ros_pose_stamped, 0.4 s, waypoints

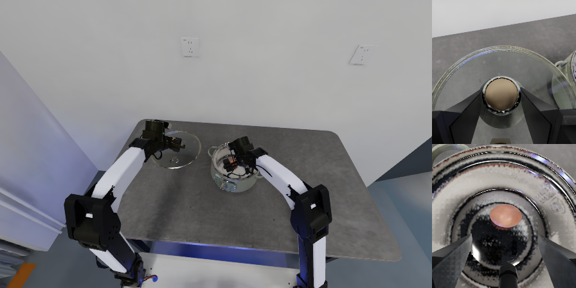R 476 -51 128, 52 17 -83, 44 -89 9, 81. L 482 246 236, 74 -16 -65, -22 -98 -1, 45. Camera -60 17 828, 68 5 -73, 9 -100 2
right_pose: {position: {x: 0.4757, y: -0.0507, z: 0.1280}, orientation: {x: -0.929, y: -0.231, z: -0.287, w: 0.021}}
right_gripper: {position: 0.0809}
left_pose: {position: {x: 0.4815, y: 0.2461, z: 0.2359}, orientation: {x: 0.903, y: -0.100, z: 0.415, w: 0.043}}
left_gripper: {position: 0.0451}

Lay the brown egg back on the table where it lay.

right_pose: {position: {x: 0.5190, y: -0.0375, z: 0.0662}, orientation: {x: -0.929, y: -0.234, z: -0.287, w: 0.023}}
right_gripper: {position: 0.0814}
left_pose: {position: {x: 0.4812, y: 0.2473, z: 0.2335}, orientation: {x: 0.905, y: -0.099, z: 0.412, w: 0.044}}
left_gripper: {position: 0.0000}
